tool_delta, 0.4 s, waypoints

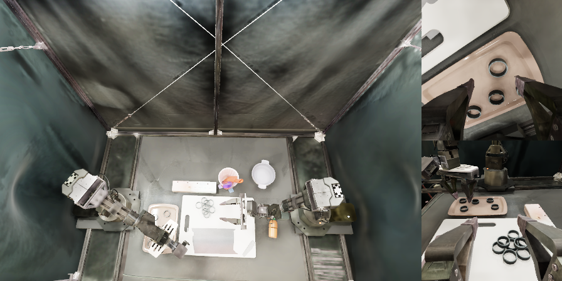R 53 1092 197, -100 1 1, 1 0 100, 52. L -196 1174 93, -1 100 0, -53 0 -85, 53. Camera 1234, 0 89 45, 100 0 0

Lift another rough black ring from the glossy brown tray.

R500500500500500500501 L497507503500499499501
